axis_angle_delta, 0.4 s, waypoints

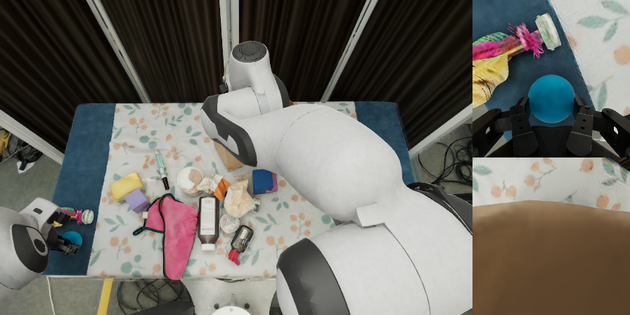R 607 -27 122, 0 0 -100, 50 -87 0, 79. L 259 481 41, 0 0 -100, -37 -93 0, 50. Camera 192 -31 887, 39 4 -92, 5 -100 -2

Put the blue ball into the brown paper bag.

right position: -0.3 0.0 11.9; gripper: 7.9
left position: 2.8 -4.3 9.3; rotation: -0.01 0.00 1.00 10.3; gripper: 5.0
